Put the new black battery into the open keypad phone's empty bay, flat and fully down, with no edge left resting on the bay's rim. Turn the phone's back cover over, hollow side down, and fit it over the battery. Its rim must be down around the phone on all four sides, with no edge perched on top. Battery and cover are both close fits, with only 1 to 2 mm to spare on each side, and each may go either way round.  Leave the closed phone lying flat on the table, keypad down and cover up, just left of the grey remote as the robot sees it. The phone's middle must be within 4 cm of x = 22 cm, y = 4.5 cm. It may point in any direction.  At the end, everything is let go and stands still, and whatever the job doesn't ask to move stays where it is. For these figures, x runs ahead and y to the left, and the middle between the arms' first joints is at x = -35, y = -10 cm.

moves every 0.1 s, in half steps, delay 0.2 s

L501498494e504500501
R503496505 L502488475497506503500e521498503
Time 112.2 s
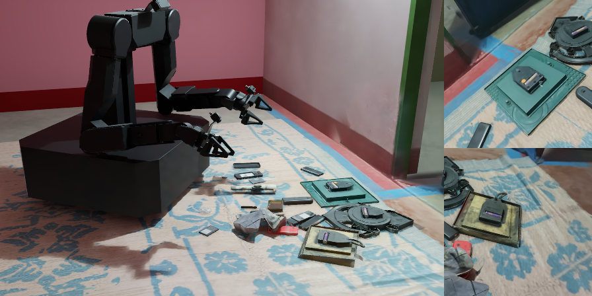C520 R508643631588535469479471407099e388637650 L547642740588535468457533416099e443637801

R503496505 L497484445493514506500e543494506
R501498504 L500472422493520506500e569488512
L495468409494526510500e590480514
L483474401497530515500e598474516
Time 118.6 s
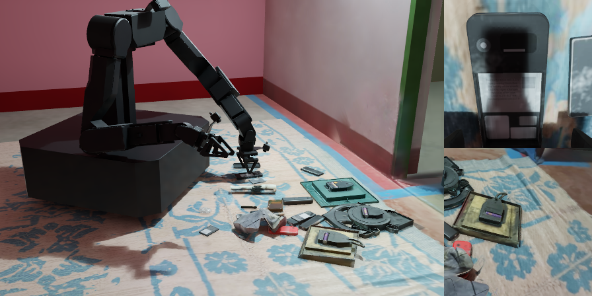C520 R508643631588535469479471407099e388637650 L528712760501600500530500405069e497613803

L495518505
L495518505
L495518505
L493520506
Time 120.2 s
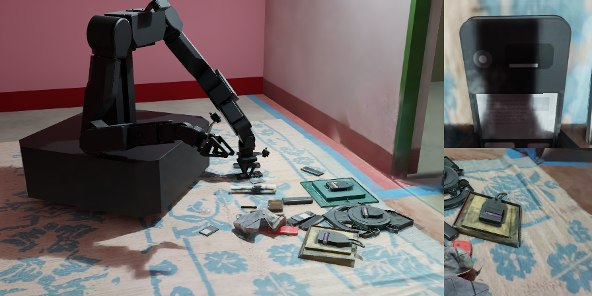C520 R508643631588535469479471407099e388637650 L528718761501600501530501405046e497615799

L500500502500500500493
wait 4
L500462502
L500424502
L505418468495504497490
L512434438495506495490
L507462435493504497490
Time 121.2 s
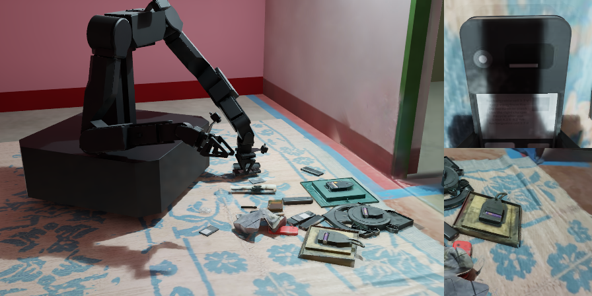C520 R508643631588535469479471407099e388637650 L526714762499600504531504405046e497613802

L513466415491506496490
L511470415495506497490
L513474423495504497490
L512476413493506497490
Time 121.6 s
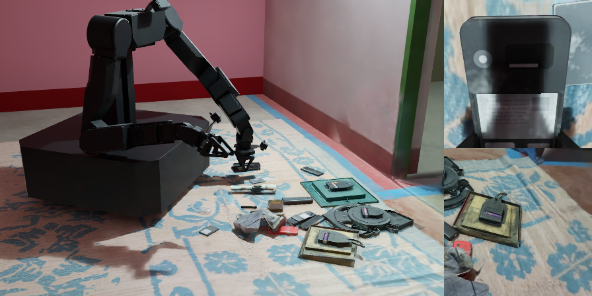C520 R508643631588535469479471407099e388637650 L524707754499600504529504404046e498613801

L511478417497504497490
L513480423499504496490
L513482417497504497490
L514484423499504496504
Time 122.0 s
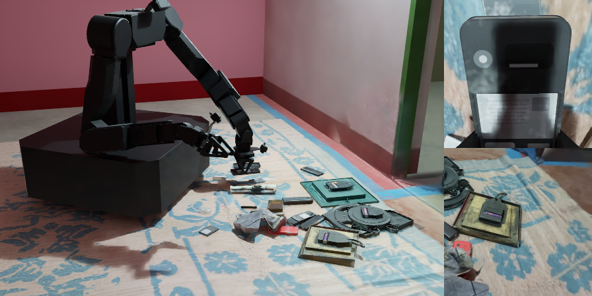C520 R508643631588535469479471407099e388637650 L522705740499600502526502403046e500615792

L518486430501502496490
L517488424501502496493
L516490420501504496493
L514490429501504496493
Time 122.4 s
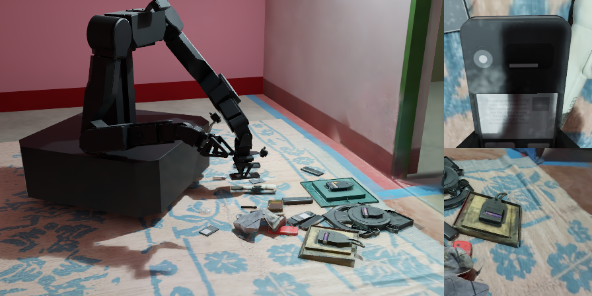C520 R508643631588535469479471407099e388637650 L521705726499600501523501403046e501617780

L514492429
L516494430501502496490
L517494442
L517502441501504496490
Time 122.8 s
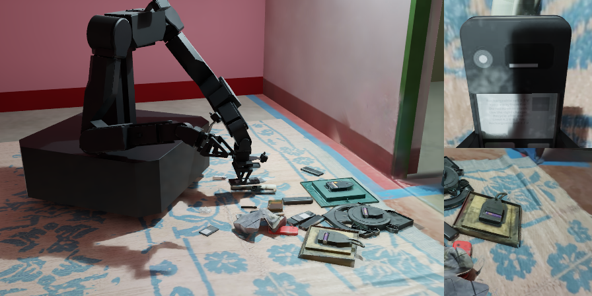C520 R508643631588535469479471407099e388637650 L520705712499600501521502402046e501617767

L518512446
L518510463
L518514481
L525522500503500497504
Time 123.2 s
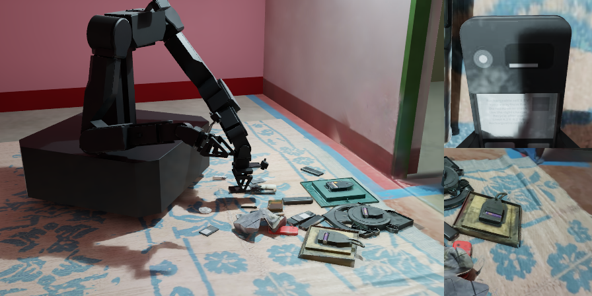C520 R508643631588535469479471407099e388637650 L520708701500600501518501402046e500617755

L526526514505498497500
L522520507503498497490
L518512498
L514508499
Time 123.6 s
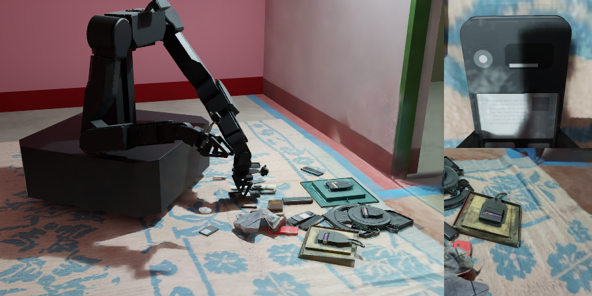C520 R508643631588535469479471407099e388637650 L520714700500600501518501402046e498616748

L514504497
L516502498503498497504
L514502499
L516500496501500496490
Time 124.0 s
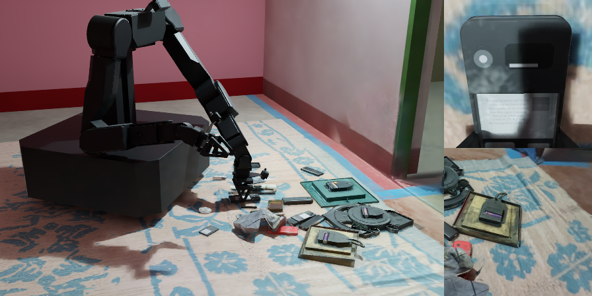C520 R508643631588535469479471407099e388637650 L520718700500600501518501402046e496616745

L514502499
L513502501
L515498501
L511498504
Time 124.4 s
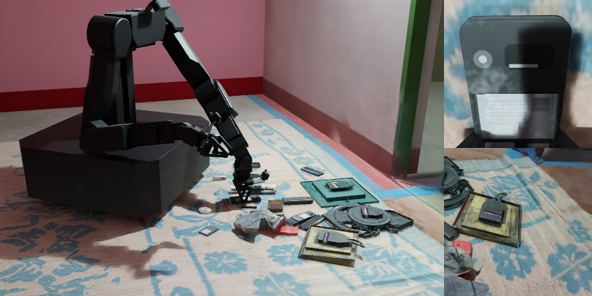C520 R508643631588535469479471407099e388637650 L521718699500600501518501402046e496616742

L500500500500500500490
L500500500500500500490
hold
L502500500500500500504
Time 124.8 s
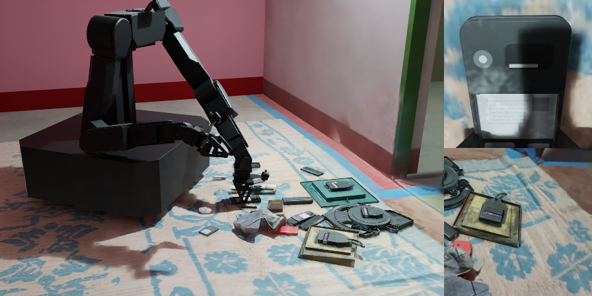C520 R508643631588535469479471407099e388637650 L521718699500600501518501402046e496616742

hold
L502500501500500500527
L502500501500500500527
L503500503502500500520
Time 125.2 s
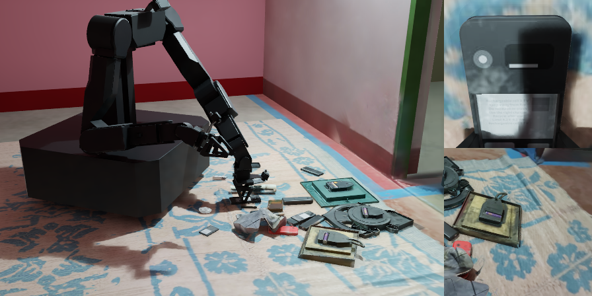C520 R508643631588535469479471407099e388637650 L521718698500600501518500402049e496616742

hold
hold
L501496494
L501496494
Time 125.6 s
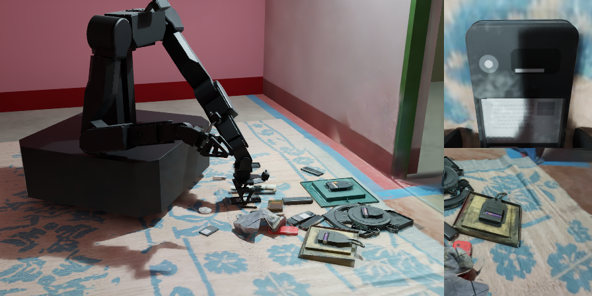C520 R508643631588535469479471407099e388637650 L521719699501600501518501402071e496616742

L501486496
L503474495
L504446491494502499500
L508426500
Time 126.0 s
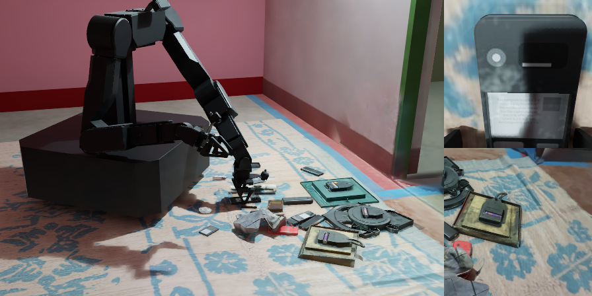C520 R508643631588535469479471407099e388637650 L520718700500600503519503402071e496616741

L514434525493502497500
L516450543493504496500
L510470535493502497500
L506486550496500499500
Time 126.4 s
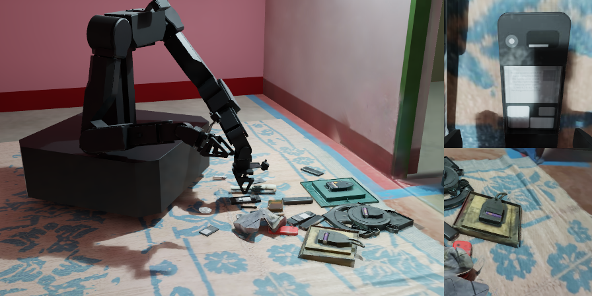C520 R508643631588535469479471407099e388637650 L521708701501600504518503402072e500616752

L500492560498500499500
L500492553
L510494568500500498500
L510490569
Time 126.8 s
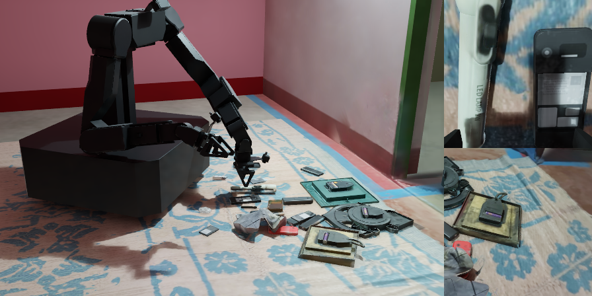C520 R508643631588535469479471407099e388637650 L523704709504600501516501401072e502616765

L507492564
L507496574500500498500
L505496575
L503494573500502498500
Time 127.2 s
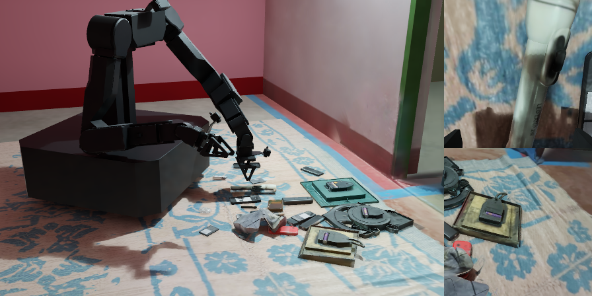C520 R508643631588535469479471407099e388637650 L525703722506600502516501401072e503615777

L509496580
L508496578500502498500
L507498581
L506498587501502498500
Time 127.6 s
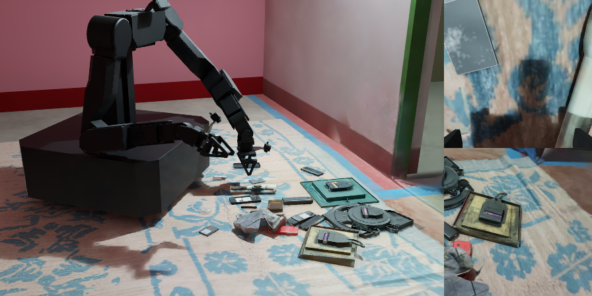C520 R508643631588535469479471407099e388637650 L528702736508600501515500401072e502613790

L508498586
L505498583
L508500584501502498500
L508500584
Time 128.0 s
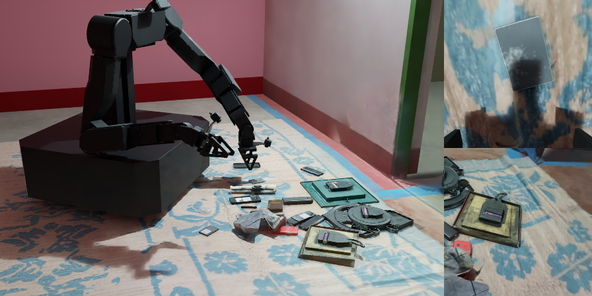C520 R508643631588535469479471407099e388637650 L530702750509600501514500401072e501609801

L505500581503502497500
L505502583
L505502581501502498500
L505502575
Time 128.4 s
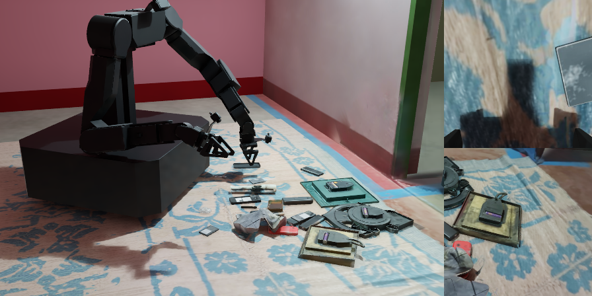C520 R508643631588535469479471407099e388637650 L532703764511599501512500401072e500605811

L508506584503500497500
L510508586
L507508583506498499500
L509512582507496496500
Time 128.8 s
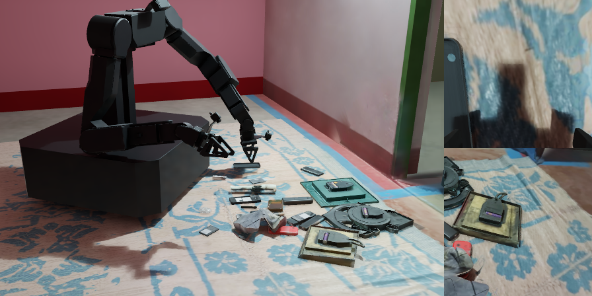C520 R508643631588535469479471407099e388637650 L533703773513599498509497400072e498602817

L509516564505498497500
L503518557
L505512554
L504506544
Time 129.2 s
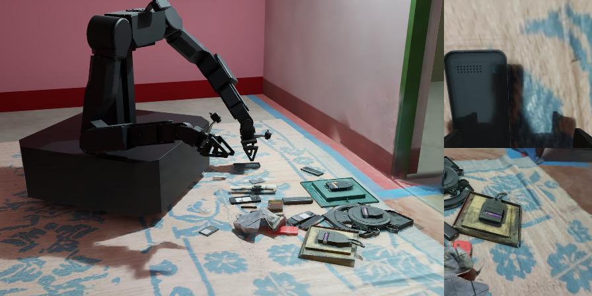C520 R508643631588535469479471407099e388637650 L534706784514599499508498400072e496601821

L502510536
L501514529
L499516523
L497518515
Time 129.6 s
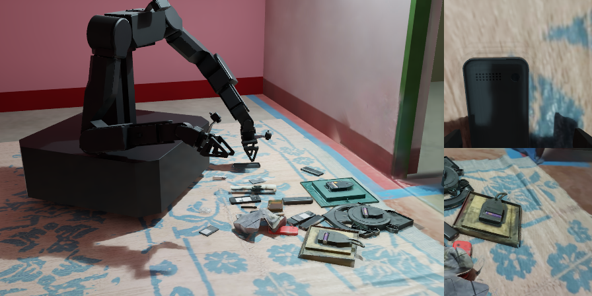C520 R508643631588535469479471407099e388637650 L535708788514599500509499400072e495601821

L497520505
L494520501
L493516506
L496510509
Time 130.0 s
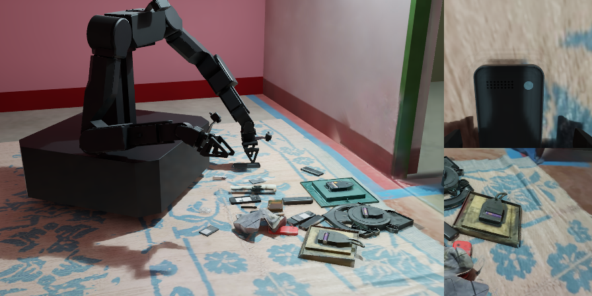C520 R508643631588535469479471407099e388637650 L535711790514599501510500400072e495602820

L498504509
L497502505
L497502505
L497502503
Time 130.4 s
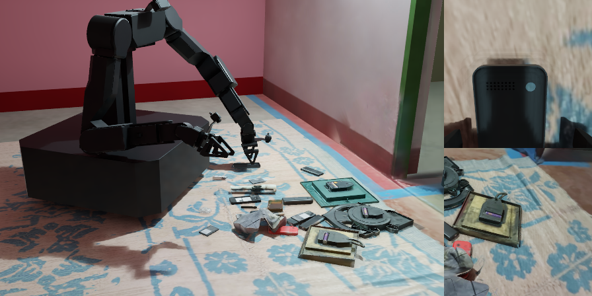C520 R508643631588535469479471407099e388637650 L535712790514599502510500400072e495603819

L497502503
hold
hold
hold
hold
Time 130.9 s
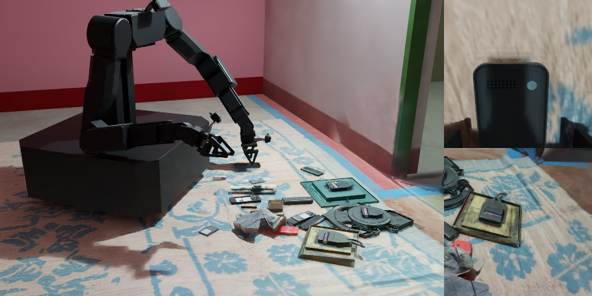C520 R508643632588535469479471407099e389637650 L534713790514599502510500400072e495603819

R505502505500498500500e503500497
R518508523502490501500e513498487
R535520551503478505500e526496473
R551532574502468510500e543492457
R555544586503462514500e555486446
R548560600502454518500e562480440
R537576602500452525500e567474435
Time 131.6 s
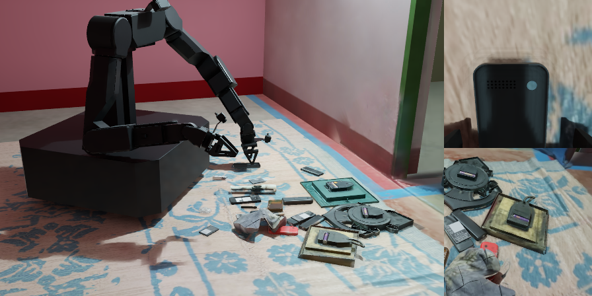C520 R514647643591539485495474404099e394636645 L535713790514599502510500400072e495603819

R520592594497450530500e574466429
R501602580491450533500e575458427
R480616552486454538500e573450427
R458624524485458543500e570444430
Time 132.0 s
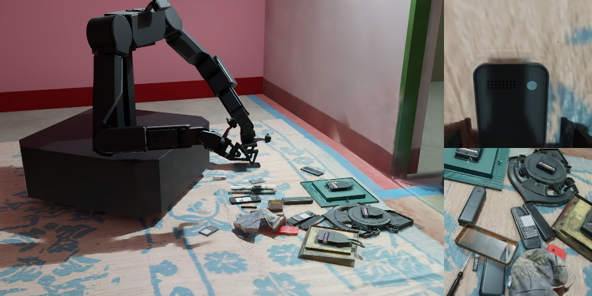C520 R521660665583553517532478408099e407631633 L535713790514599502510500400072e495603819

R444624489482464543500e567438435
R433620450478470544500e561436438
R425612419476476545500e554434442
R426598394475482541500e548434450
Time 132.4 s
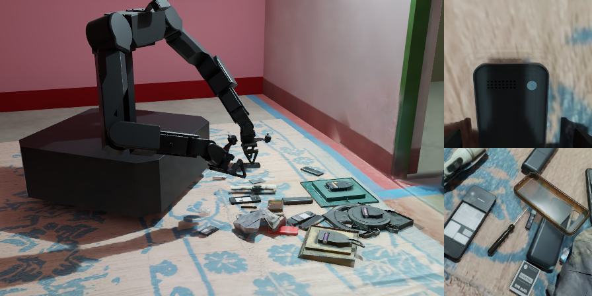C520 R512682672558574533563485424099e420621620 L535713790514599502510500400072e495603819

R426580380476488539500e541438455
R431564373477494534500e532442462
R440546377478498530500e525450467
R450532393481500525500e519458475
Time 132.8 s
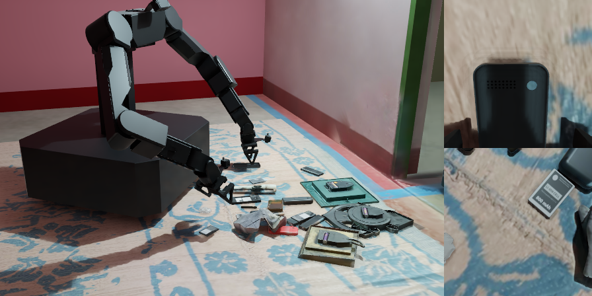C520 R499698659533589530575494434099e428610612 L535713790514599502510500400072e495603819

R463518414485502516500e514468482
R478510443492502510500e507478488
R490504467495502505500e503490493
R503500485
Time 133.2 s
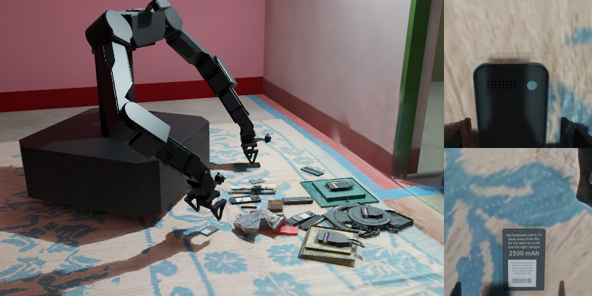C520 R488705640517597520577500436099e432602607 L534713790514599502510500400072e495603819

R503498493
R503498493
R503498493
R503498493
R503498493
R501498494
R499500496
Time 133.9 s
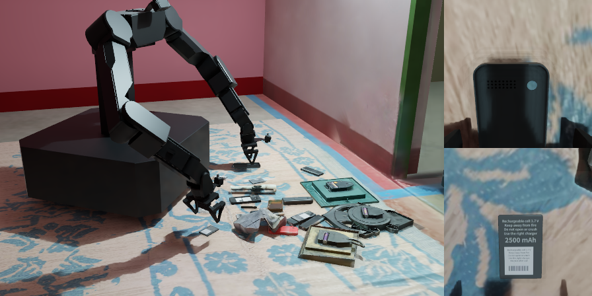C520 R487705638516597519576500436099e433601606 L534713790514599502510500400072e495603819

R499502496
hold
hold
hold
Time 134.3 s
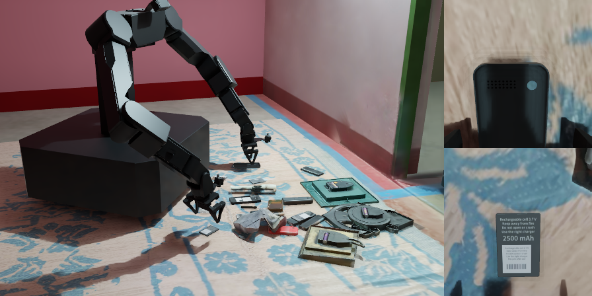C520 R487705637516597519576500435099e433601606 L534713790514599502510500400072e495603819

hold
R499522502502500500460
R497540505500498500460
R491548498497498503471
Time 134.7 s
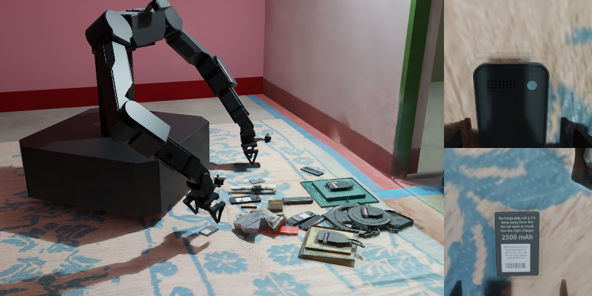C520 R487705637516597519576500435093e433601606 L534713790514599502510500400072e495603819

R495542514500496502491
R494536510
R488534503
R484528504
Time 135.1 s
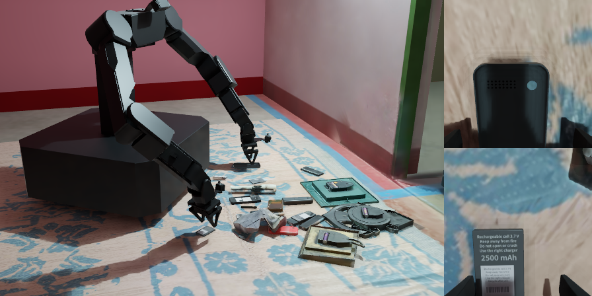C520 R489711635517597519576499435055e436604609 L534713790514599502510500400072e495603819

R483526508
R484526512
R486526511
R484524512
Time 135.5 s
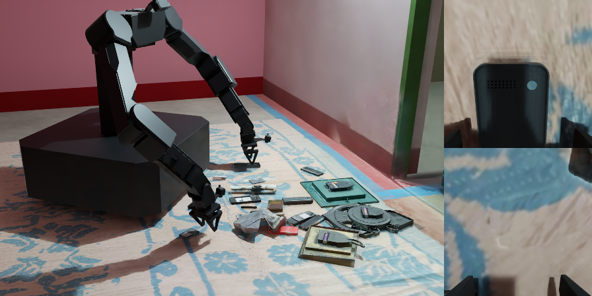C520 R489714634517597518576499434056e438605611 L534713790514599502510500400072e495603819

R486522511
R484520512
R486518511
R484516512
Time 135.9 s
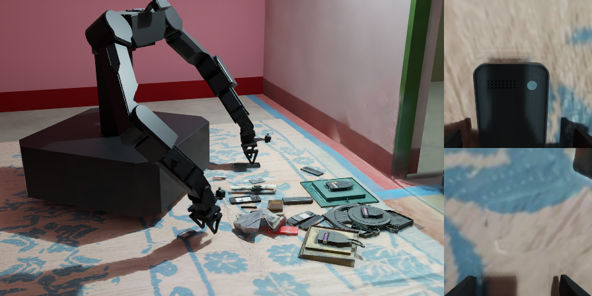C520 R489716634517597518575499434056e439606613 L534713790514599502510500400072e495603819

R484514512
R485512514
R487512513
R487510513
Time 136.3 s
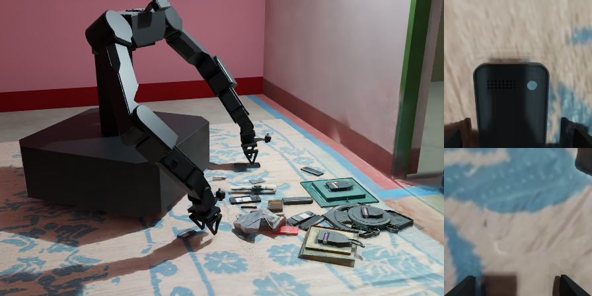C520 R489717634517597518575499434056e439607613 L534713790514599502510500400072e495603819

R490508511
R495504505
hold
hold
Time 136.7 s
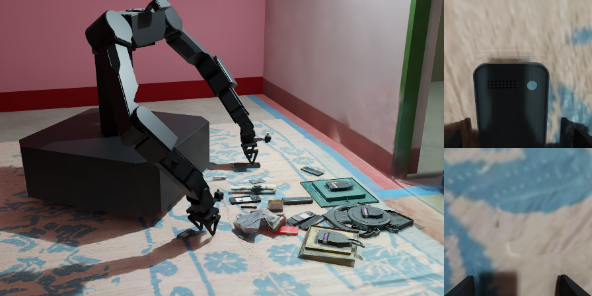C520 R487718635516597518576500435056e439607614 L534713790514599502510500400072e495603819

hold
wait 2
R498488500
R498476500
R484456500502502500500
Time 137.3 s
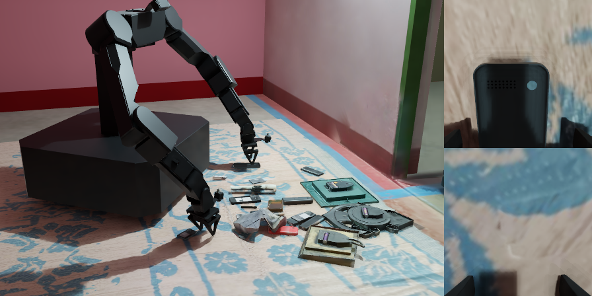C520 R487718636516597518576500435056e439608614 L534713790514599502510500400072e495603819

R466444487
R448454480503504497500
R443472485503504497500
R446484498506502499500
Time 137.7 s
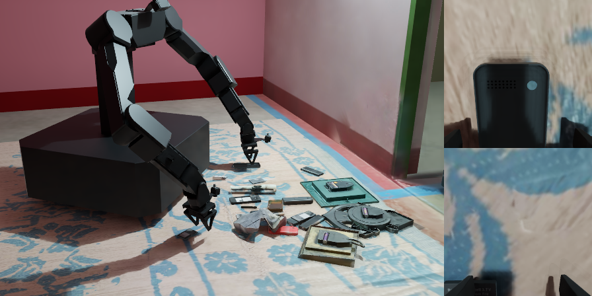C520 R482712634515598516576499435056e433604608 L534713790514599502510500400072e495603819

R470486505
R483494498
R489502496501502498500
R480508494
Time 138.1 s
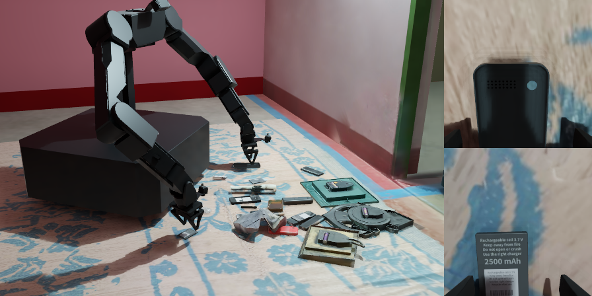C520 R473711632515597518576500435056e425602604 L534713790514599502510500400072e495603819

R479508489
R484504485498504499500
R488504482
R485504487
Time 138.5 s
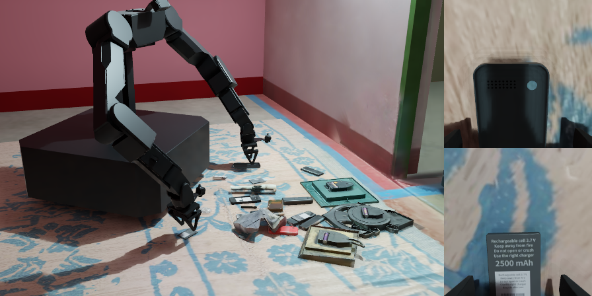C520 R471712633516597519575500434056e424602604 L534713790514599502510500400072e495603819

R494506491
R497510488
R499508488
R495504489
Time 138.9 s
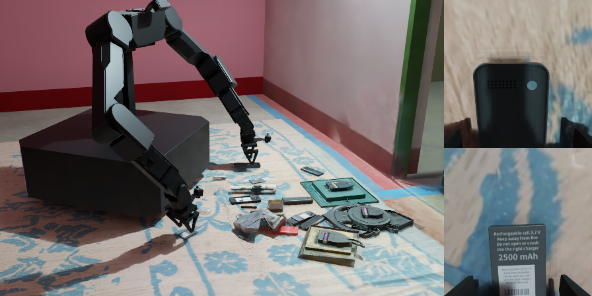C520 R469714632517597519575500433056e422603604 L534713790514599502510500400072e495603819

R499500496
R499500496
hold
R499500496
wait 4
R501506504500496500500
R502510508500492500500
R502512510500492500500
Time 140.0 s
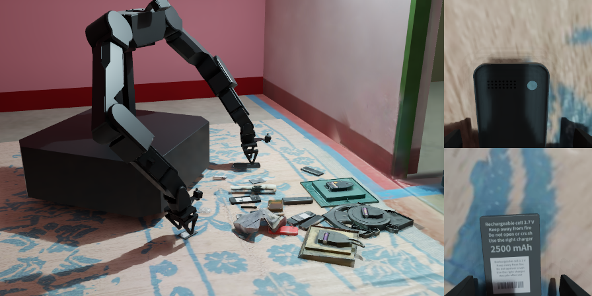C520 R469714630517597517574499433056e422603604 L534713790514599502510500400072e495603819

R507510513
R506510507
R503510503500498502500
R499510502
